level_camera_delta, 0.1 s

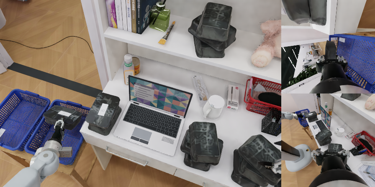R 435 746 265, -35 84 41, 75 0 66, 101. L -401 1032 537, -5 44 90, -13 89 -44, 49. Camera 1003, 0 82 57, 100 0 0

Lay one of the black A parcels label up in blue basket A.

R535503486496503496501 L493531502501498501458
